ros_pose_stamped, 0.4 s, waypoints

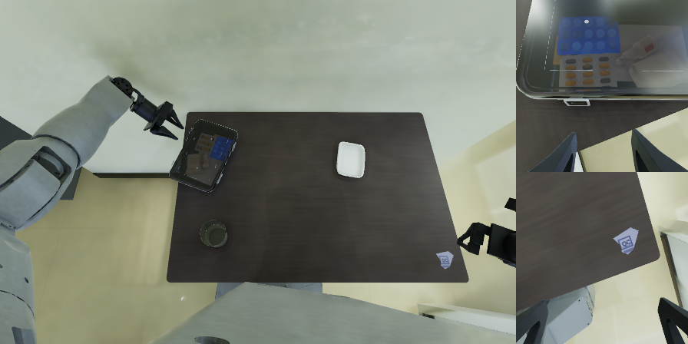R 279 -448 205, 9 -2 -100, -25 -97 0, 89. L 564 399 64, -17 -69 -70, -98 22 3, 44. Base. Head 8 69. Camera 153 67 826, 37 5 -93, 13 -99 0
right_pose: {position: {x: 0.2786, y: -0.4483, z: 0.2052}, orientation: {x: 0.991, y: -0.128, z: 0.044, w: 0.006}}
right_gripper: {position: 0.0888}
left_pose: {position: {x: 0.5640, y: 0.3990, z: 0.0637}, orientation: {x: 0.581, y: -0.718, z: 0.230, w: 0.308}}
left_gripper: {position: 0.0442}
base: {forward: 0.0000, left: 0.0000, turn_left: 0.000}
head: {pan: 0.136, tilt: 1.197}

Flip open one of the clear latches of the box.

right_pose: {position: {x: 0.2787, y: -0.4483, z: 0.2052}, orientation: {x: 0.991, y: -0.127, z: 0.045, w: 0.006}}
left_pose: {position: {x: 0.5702, y: 0.3942, z: 0.0635}, orientation: {x: 0.581, y: -0.717, z: 0.236, w: 0.303}}
left_gripper: {position: 0.0461}
